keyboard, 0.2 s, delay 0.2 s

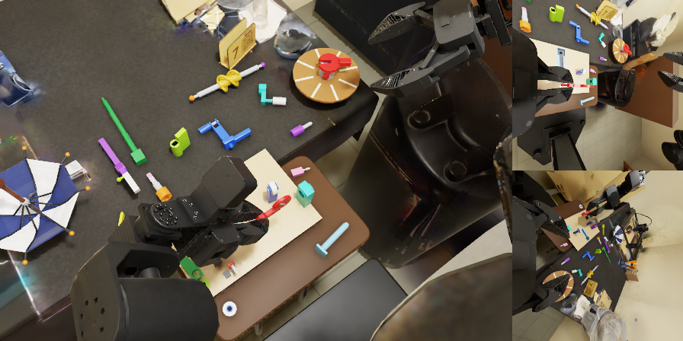R 177 531 433, -77 64 6, 9 2 100, 88. L 7 647 215, 55 75 37, 55 0 -84, 8. Camera 787, 0 91 42, 100 0 0

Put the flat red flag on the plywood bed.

R> a42 r13 s22 k1 q12 j3 x59 L> a9 r31 w32 i3 q1 l4 x8
